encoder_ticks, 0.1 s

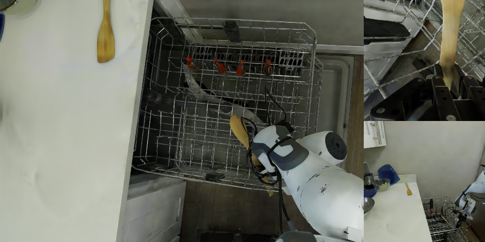R joints -24 51 17 -125 37 151 97, 409 42 -308, -20 54 -82, 53 -65 -55, 21. Camera 455 0 856, 8 25 -96, 3 -97 -25
1771,2633,2238,627,2469,3769,3151,21

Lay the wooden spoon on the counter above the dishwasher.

1775,2612,2235,607,2467,3764,3158,0
